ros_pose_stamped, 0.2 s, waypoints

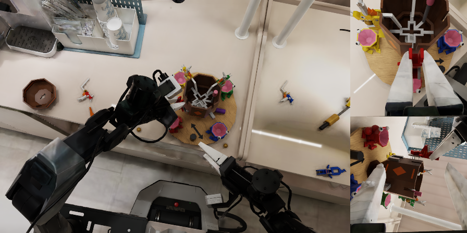R 288 -37 203, 52 78 -35, 20 29 94, 70. L 415 58 213, 51 -56 -65, -72 -70 4, 16. Camera 164 24 935, 27 5 -96, 17 -99 0
right_pose: {position: {x: 0.2878, y: -0.0368, z: 0.2028}, orientation: {x: 0.240, y: 0.785, z: 0.547, w: 0.165}}
right_gripper: {position: 0.0696}
left_pose: {position: {x: 0.4147, y: 0.0581, z: 0.2131}, orientation: {x: 0.839, y: -0.346, z: 0.379, w: 0.179}}
left_gripper: {position: 0.0157}

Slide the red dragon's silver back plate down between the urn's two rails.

right_pose: {position: {x: 0.2876, y: -0.0370, z: 0.2032}, orientation: {x: 0.237, y: 0.785, z: 0.548, w: 0.168}}
right_gripper: {position: 0.0701}
left_pose: {position: {x: 0.4198, y: 0.0500, z: 0.2016}, orientation: {x: 0.839, y: -0.348, z: 0.378, w: 0.181}}
left_gripper: {position: 0.0000}
